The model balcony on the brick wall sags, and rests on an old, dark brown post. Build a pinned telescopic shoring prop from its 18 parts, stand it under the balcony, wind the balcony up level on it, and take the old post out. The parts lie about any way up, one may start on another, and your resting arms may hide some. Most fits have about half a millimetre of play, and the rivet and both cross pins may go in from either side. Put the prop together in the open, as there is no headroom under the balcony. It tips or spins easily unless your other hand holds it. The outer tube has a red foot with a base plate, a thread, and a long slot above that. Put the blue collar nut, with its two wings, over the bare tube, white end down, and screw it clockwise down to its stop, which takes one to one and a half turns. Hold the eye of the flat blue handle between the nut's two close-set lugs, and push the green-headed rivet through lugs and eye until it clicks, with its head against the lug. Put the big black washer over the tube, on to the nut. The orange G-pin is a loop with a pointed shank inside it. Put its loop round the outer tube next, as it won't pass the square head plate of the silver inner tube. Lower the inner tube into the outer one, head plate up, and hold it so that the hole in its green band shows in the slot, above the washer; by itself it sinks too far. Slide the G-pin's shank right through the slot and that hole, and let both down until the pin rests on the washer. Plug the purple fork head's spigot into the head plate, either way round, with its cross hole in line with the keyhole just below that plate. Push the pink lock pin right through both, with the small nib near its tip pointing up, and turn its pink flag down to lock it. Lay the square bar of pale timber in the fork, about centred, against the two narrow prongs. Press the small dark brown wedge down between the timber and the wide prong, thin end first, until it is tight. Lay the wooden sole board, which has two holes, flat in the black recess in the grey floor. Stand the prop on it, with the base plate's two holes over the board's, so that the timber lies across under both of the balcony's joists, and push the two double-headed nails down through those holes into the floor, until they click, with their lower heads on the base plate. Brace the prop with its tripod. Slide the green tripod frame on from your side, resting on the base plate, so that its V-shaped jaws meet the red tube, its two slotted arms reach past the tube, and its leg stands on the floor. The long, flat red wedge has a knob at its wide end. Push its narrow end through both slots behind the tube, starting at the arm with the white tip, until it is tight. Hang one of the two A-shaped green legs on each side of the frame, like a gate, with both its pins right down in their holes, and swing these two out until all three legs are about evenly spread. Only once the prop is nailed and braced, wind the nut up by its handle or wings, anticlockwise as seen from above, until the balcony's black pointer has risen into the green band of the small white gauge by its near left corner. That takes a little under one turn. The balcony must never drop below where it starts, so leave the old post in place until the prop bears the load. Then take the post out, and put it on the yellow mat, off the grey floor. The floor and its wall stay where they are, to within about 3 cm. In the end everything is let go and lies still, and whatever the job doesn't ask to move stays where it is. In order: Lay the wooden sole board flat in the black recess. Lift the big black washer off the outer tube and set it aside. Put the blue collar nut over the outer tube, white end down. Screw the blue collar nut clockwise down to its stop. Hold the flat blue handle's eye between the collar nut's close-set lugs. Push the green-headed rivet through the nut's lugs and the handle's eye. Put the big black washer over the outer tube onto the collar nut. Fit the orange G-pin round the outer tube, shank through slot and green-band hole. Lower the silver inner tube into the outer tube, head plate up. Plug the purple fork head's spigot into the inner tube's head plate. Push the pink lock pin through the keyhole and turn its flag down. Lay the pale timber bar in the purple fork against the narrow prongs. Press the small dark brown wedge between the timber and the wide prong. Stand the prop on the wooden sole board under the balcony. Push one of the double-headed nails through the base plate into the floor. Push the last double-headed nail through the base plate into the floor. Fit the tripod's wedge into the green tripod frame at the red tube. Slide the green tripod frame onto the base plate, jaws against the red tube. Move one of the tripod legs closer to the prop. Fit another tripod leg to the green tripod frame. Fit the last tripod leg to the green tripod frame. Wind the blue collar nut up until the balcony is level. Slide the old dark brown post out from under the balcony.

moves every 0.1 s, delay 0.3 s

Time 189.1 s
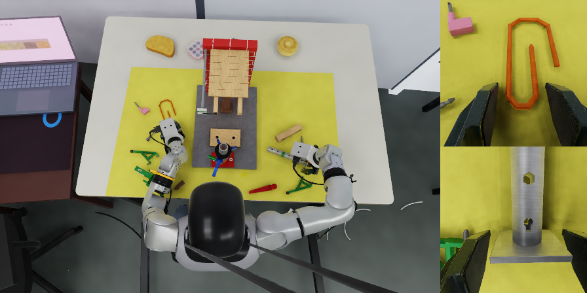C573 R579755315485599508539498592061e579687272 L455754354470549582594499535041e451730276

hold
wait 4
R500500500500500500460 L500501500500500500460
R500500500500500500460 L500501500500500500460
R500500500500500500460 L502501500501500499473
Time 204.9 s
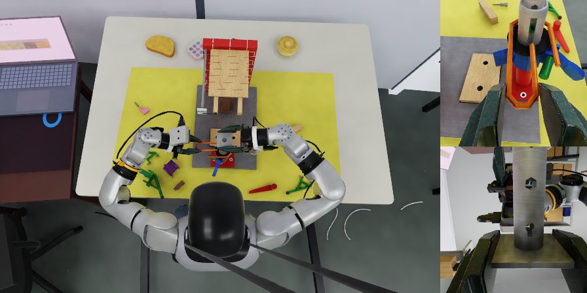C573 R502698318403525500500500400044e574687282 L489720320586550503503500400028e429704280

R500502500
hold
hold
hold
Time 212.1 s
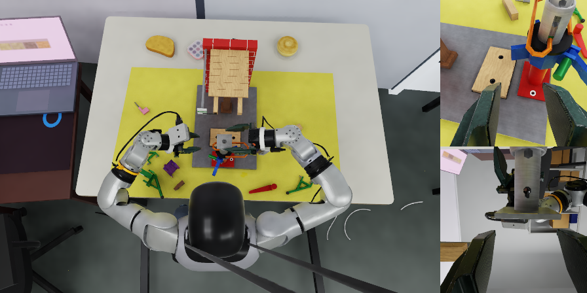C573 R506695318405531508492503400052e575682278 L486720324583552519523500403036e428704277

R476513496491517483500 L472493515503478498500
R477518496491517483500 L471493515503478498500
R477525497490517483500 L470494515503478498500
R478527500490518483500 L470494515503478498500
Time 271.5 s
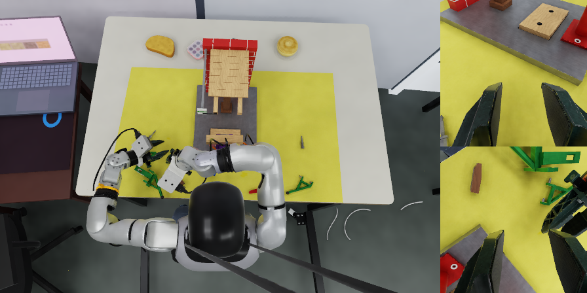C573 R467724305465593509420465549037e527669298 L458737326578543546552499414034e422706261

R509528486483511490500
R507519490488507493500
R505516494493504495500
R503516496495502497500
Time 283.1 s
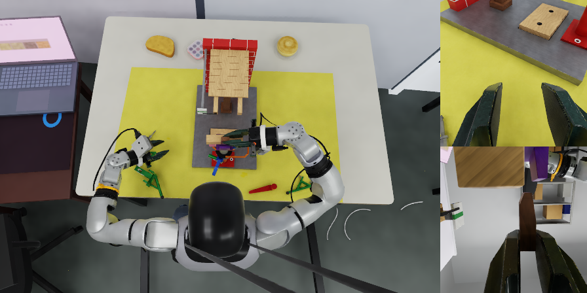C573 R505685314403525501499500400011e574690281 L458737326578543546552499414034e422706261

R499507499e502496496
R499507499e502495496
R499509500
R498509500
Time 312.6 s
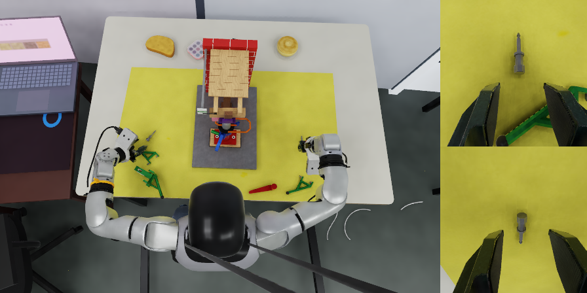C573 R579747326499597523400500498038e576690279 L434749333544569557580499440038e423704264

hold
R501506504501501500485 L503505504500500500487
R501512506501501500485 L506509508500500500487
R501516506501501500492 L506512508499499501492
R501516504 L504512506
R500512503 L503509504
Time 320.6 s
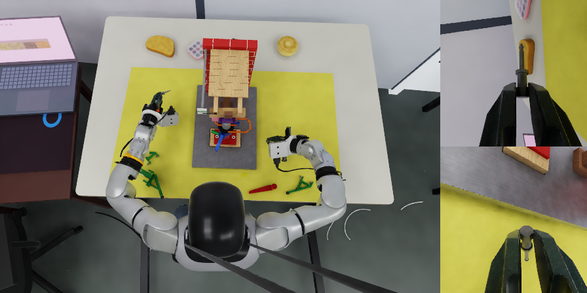C573 R544743333437567539494446584011e578697274 L453725370518528594483595475010e433706284

R481491505497516517490 L527470507516513516491
R482491505497516517490 L527472505515514516491
R482491506497517517490 L527475503515514516491
R481492505497517517490 L527476501514515516491
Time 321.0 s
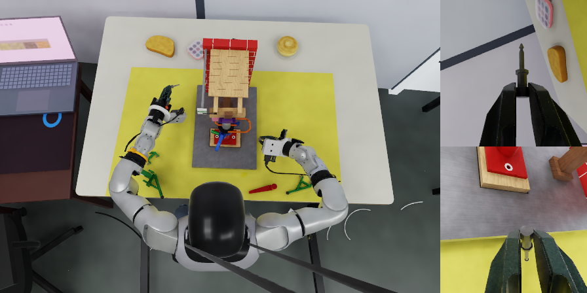C573 R537741334433556549521451585011e579697272 L462719373527517595461592494010e435704287

R480491505497516517490 L527478499514516515491
R479492504497516517490 L527480498513516515491
R480492504497516517490 L527482496513517514491
R480492504496515517490 L526483494512517514491
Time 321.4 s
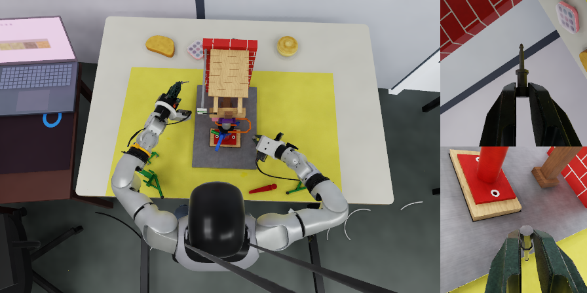C573 R532740335435546560547462580011e579698271 L471714374539510591444582515010e437702290

R480492504496515517490 L525486492511518514491
R480492504497516517490 L525487491511518514491
R480493503497516517490 L525489490510518514491
R481492503497515517490 L524490489510518513491
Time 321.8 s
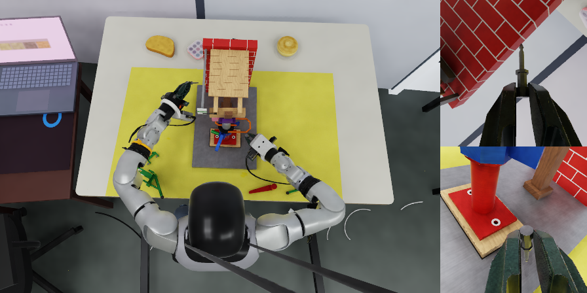C573 R526738336439539569565474571011e578701271 L478712373553507585437570534010e439700292

R482492503497515517490 L522491488509518513491
R482492502497515516490e487526502 L520492488509518514491
R487493501498510511490e490519500 L516494488508518514491
R494493501500505505490 L514496488508518514491
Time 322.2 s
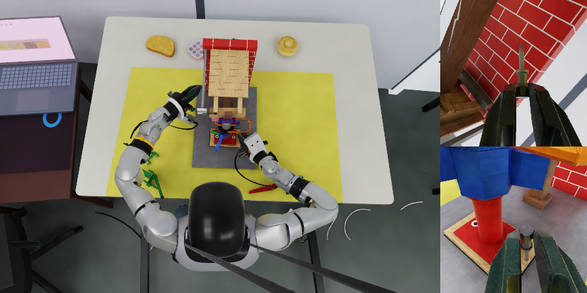C573 R519737338448530580583494556011e575708272 L488711368570510570436552557010e441697294

R499493502 L510498488507518514491
R496495500 L508499488506518515491
R495495499 L504502488505517515491
R495495499 L502504488505517515491
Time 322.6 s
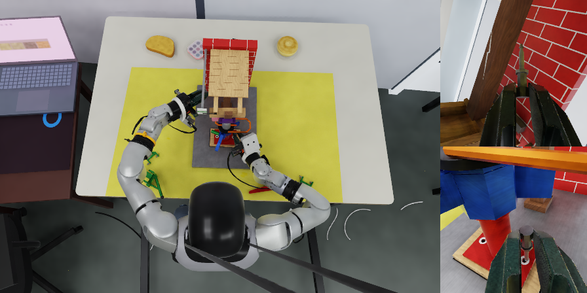C573 R517736338455528585589505545011e573713273 L494713363582518554443535574010e444695296

R497496499 L498506488505517515491
R498498500 L496505489505516515491
L492507489505516516491
L491508488504516516491
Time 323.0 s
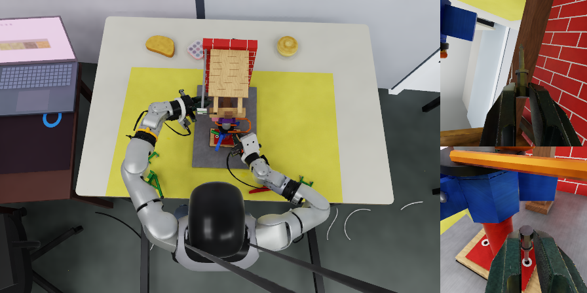C573 R516736338455527585589506545011e572714273 L496717358588532536456522587010e447693298

L489509489504516516491
L488509489504515516491
L488510489504515517491
L489510489504515517491
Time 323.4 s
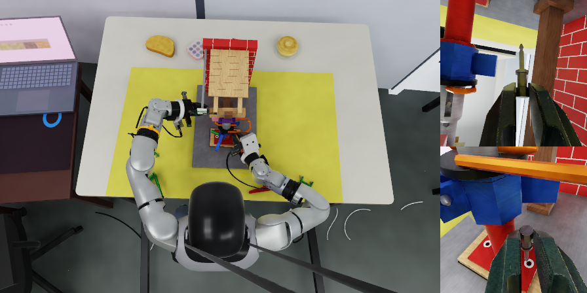C573 R515735338455527585589506546011e572714273 L494723352586547518473513596010e451693300

L493512487504515517491
L495513486505515517491
L498505490503510511491
L506501493502505505491e501483500
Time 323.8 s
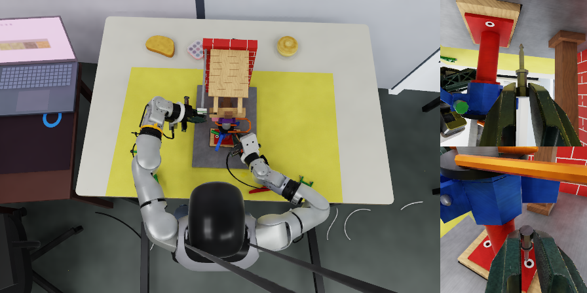C573 R515735338455527585589506546011e572714273 L491731347577563502491507599010e454693301

L510498496502501502491e500481500
L513498495
L510499496
L509496498502498500491
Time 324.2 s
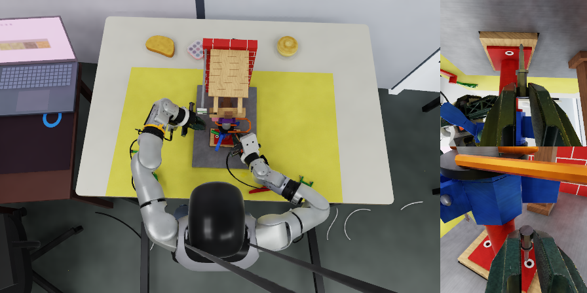C573 R515735338455527585589506546011e572714273 L492735342568573494505504600011e454691301

L508494501
L507493502502499501491
L506493503e507488501
L506493502e507487501
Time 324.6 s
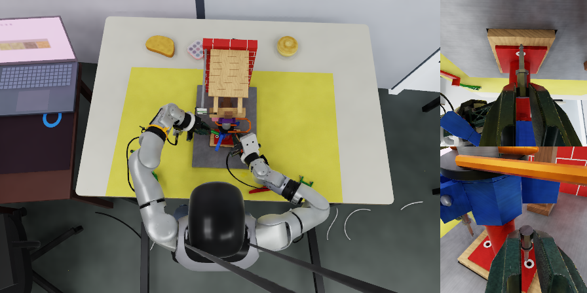C573 R515735338455527585589506546011e572714273 L496738338568573493506504600011e454687301

L506493502
L503493504
L502491506
L501489507
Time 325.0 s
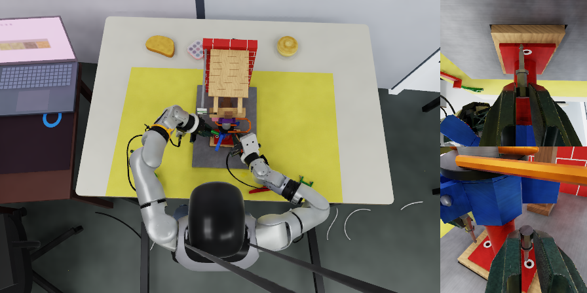C573 R515735338455527585589506546011e572714273 L498739337566575492507504600011e455685301

L501489507
L501489507
L500492506
L499496504
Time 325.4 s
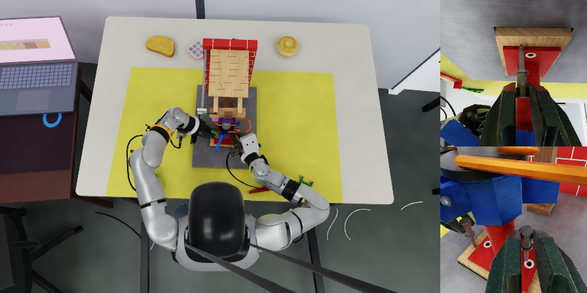C573 R515735338455527585589506546011e572714273 L498739336566574492507504600011e455685301

L499497503
L499498502
hold
hold
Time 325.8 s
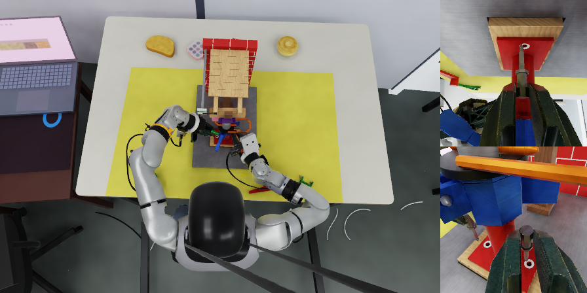C573 R515735338455527585589506546010e572714273 L499737337567574494505503600011e455684301

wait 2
R501501500 L503501500
R501503501501500499490 L506502500500500498491
R502504502 L508503501
R502505501 L510504500501500497491
R501504499 L507503500
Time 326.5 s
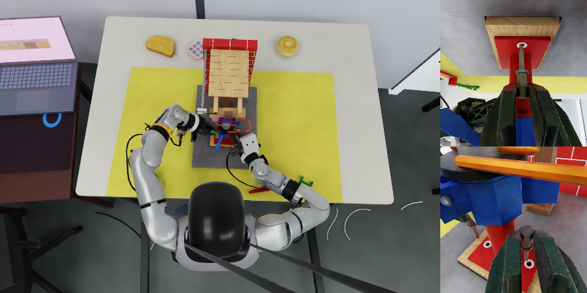C573 R515735338455527585589506546010e572714273 L499737338567574495505502600011e455684301

R500504499 L504502499
R499503498 L503501497
R500503498 L503501498
R500503498 L503501497
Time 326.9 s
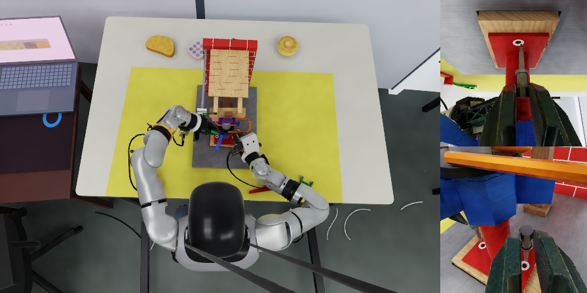C573 R516736339455525586589504545010e572714273 L501738339568573497504501600011e456685301

R500502499 L502501498
L501501498
hold
hold
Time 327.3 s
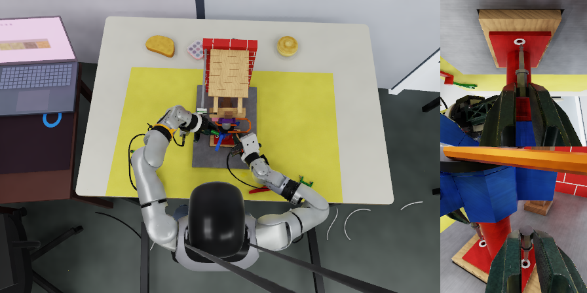C573 R516736339455526586589505545010e572714273 L501738338569573496504501600011e456685301

hold
hold
R500503500 L500503501
R500505500 L500505501
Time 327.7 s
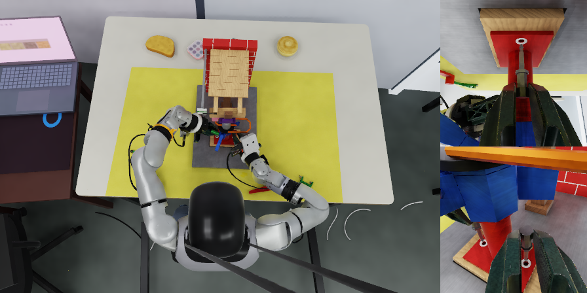C573 R516736339455526585589505545010e572714273 L501738338569572496505501600011e456685301

R500506500 L499506502
R499506499 L500505502
R499506499 L500506501501500499491
R499507500 L500506501
R499506500 L500504501
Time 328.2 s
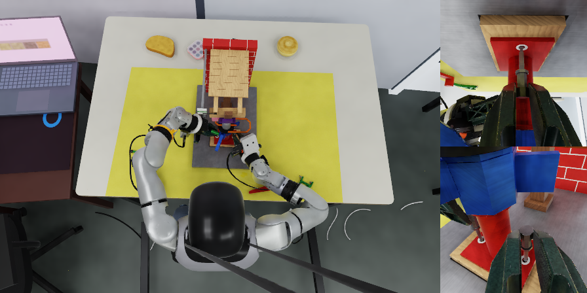C573 R516738339455526585589505545010e572715272 L501739338569572496504502600011e456686301

R500503500 L499502501
L500501501
hold
hold
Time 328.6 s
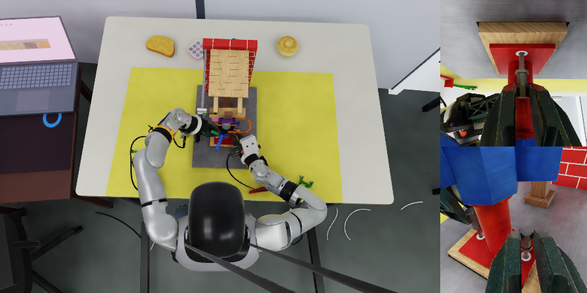C573 R516740339455526586589505545010e571716272 L501741338570571496505501600011e456688301

hold
hold
hold
hold
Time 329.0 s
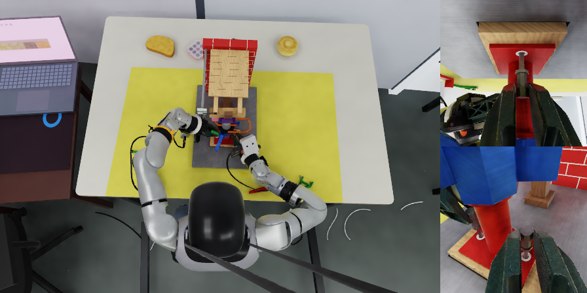C573 R516740339455526586589505545010e571716272 L501741338570571496505501600011e457688301

R500503499 L499504501
R500506498 L499506500
R500508498 L499507500
R500511498 L499506500
R499513498 L499506501
R499515497498499498490 L499506500
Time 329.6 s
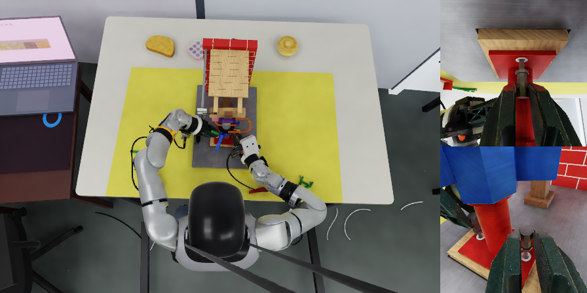C573 R516740339455524586589505545010e571717272 L502743338570571496504502600011e457689301

R500514497 L499507500
R500512497 L499509500
R500510497 L499506501
R500508497 L499505501
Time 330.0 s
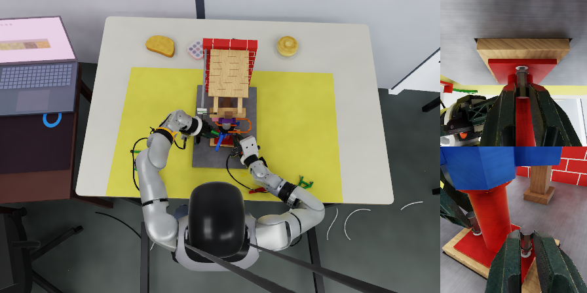C573 R516743339455524586589504545011e570718271 L502745338570571496505501600011e457691302

R500507497497500498490 L498505500
R500507497497500498490 L498505500
R500505498 L499505500
R499504498 L498505500
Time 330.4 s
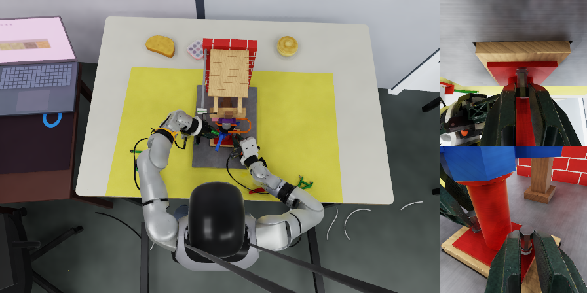C573 R516744339455523586589504545011e569719271 L502745338571571495506501600010e458692302

R499504498 L498505500
R499503498 L499505500
R500502498 L498505500
R500502498 L498505500
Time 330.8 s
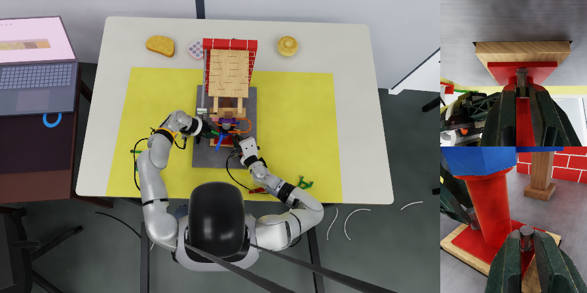C573 R516744339455524586589504545011e569719271 L502745338571571495506501600010e458692302

R500502499 L498505500
R500502499 L498505500
R500502499 L498505500
L498506500
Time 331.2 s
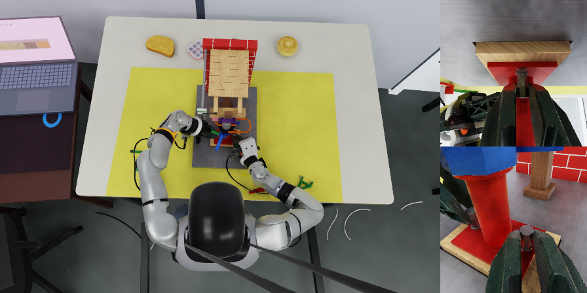C573 R516744339456524586589504545011e569719271 L502745338571571495506501600010e458692302

R500499499 L498503500
R500497499 L499501500
R500498499500500500514 L498501500500498501514
R500498500500500501509 L498501500500499501509
R500497501501500501505 L498501499499500501505
R500488506504501503500 L498500498
R501488507504502503500 L498500498
R501488507504502502500 L498500498
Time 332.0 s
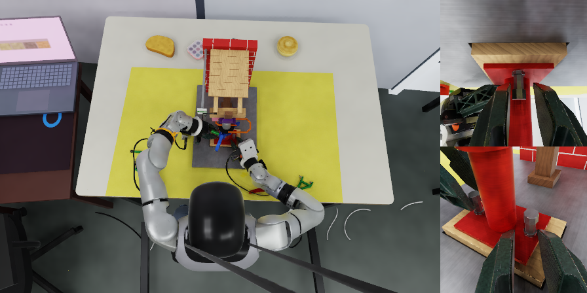C573 R516747337455530584588503547019e570719271 L502746339571571498503500600019e457692302

R501489507504502502500 L499500498
R501490506504501502500
R500493504503501502500
R500496502
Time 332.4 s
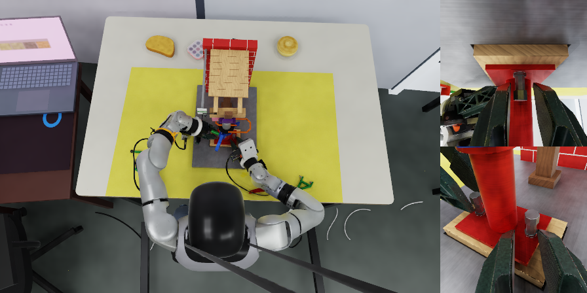C573 R516747337454529584588504547019e570719271 L502746338570571497504500600019e457692302

hold
hold
hold
R505495492 L492492500500500500519
